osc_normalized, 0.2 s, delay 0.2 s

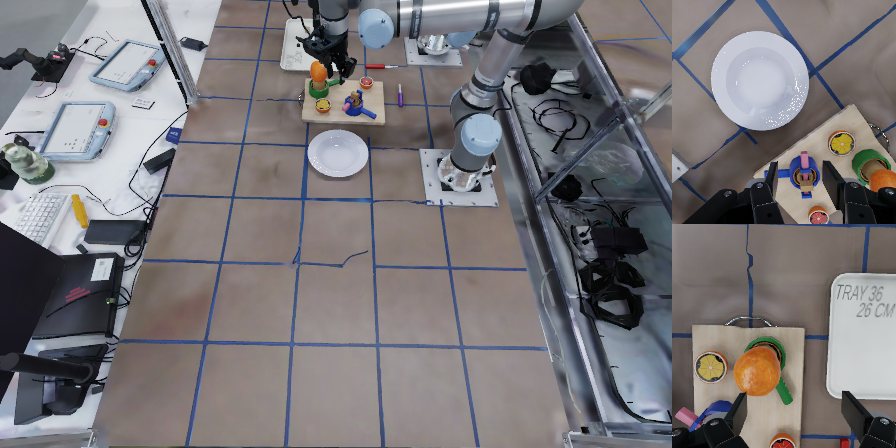R 520 -86 224, 4 0 -100, 3 -100 0, 82. L 448 208 283, -6 -8 -99, 78 -62 0, 41. Camera 462 1122 1000, -2 -48 -88, -100 -1 3

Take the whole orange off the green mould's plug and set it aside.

[-0.003, 0.023, -0.030, -0.001, 0.004, -0.004, -1.00, -0.141, -0.097, -0.185, -0.090, 0.003, 0.410, -0.04]
